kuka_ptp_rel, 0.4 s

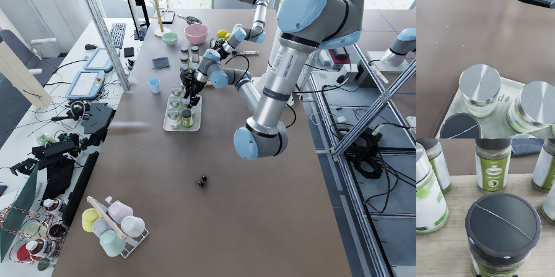R joints 13 -76 107 -69 62 77, 405 -204 48, 62 2 -79, 3 -100 0, 36. L joints -34 -116 -108 -89 -83 -86, 527 258 144, 47 17 -87, 34 -94 0, 79. Camera 363 1110 1018, 3 -57 -82, -100 -4 -1

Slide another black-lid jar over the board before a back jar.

R: PTP_REL {A1 2.35, A2 1.52, A3 -2.16, A4 1.34, A5 1.86, A6 -1.60}
R: GRIP(35.7)
L: PTP_REL {A1 -7.67, A2 -1.29, A3 2.51, A4 2.64, A5 -17.82, A6 -0.26}
L: GRIP(79.0)
